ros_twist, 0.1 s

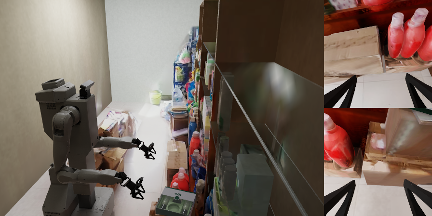R 590 -273 264, 78 -5 -62, 4 -99 13, 89. L 601 267 281, 79 3 -61, -4 -99 -11, 89. Base. Head 0 24. Camera 901 -1761 1518, -10 93 -34, 99 11 0

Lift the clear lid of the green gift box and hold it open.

right_twist: {linear: {x: 0.000, y: 0.000, z: 0.000}, angular: {x: 0.00, y: 0.00, z: 0.00}}
right_gripper: {position: 0.089}
left_twist: {linear: {x: 0.000, y: 0.000, z: 0.000}, angular: {x: 0.00, y: 0.00, z: 0.00}}
left_gripper: {position: 0.089}
cmd_vel: {linear: {x: 0.043, y: -0.025}, angular: {z: -0.09}}
head: {pan: 0.00, tilt: 0.00}
